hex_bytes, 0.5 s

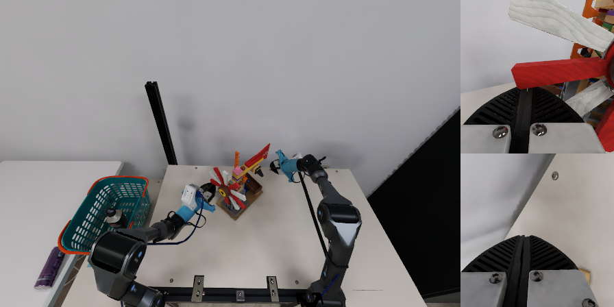R 242 738 633, -41 73 55, 45 69 -57, 0. L -59 694 477, 55 10 83, 83 -13 -54, 0. Camera 853, 2 71 70, 100 -3 0

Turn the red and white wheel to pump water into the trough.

6A79695438B6A67B89FFF9587CE7FE8398AF81DFFF
